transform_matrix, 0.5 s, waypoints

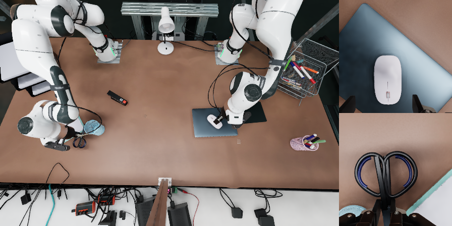R 703 -555 59, -3 1 -100, -19 -98 0, 18. L 585 350 126, 0 0 -100, 68 -73 0, 81. Camera 832 30 931, -32 0 -95, -1 100 0
right matrix: 0.982 -0.188 -0.026 0.703 -0.188 -0.982 0.007 -0.555 -0.027 -0.002 -1.000 0.059; gripper: 0.018
left matrix: 0.732 0.681 -0.002 0.585 0.681 -0.732 -0.001 0.350 -0.002 -0.001 -1.000 0.126; gripper: 0.081

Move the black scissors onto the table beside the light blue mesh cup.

right matrix: 0.982 -0.187 -0.003 0.720 -0.187 -0.982 0.003 -0.555 -0.003 -0.002 -1.000 0.021; gripper: 0.000
left matrix: 0.731 0.682 -0.001 0.586 0.682 -0.731 0.001 0.350 -0.001 -0.001 -1.000 0.126; gripper: 0.082
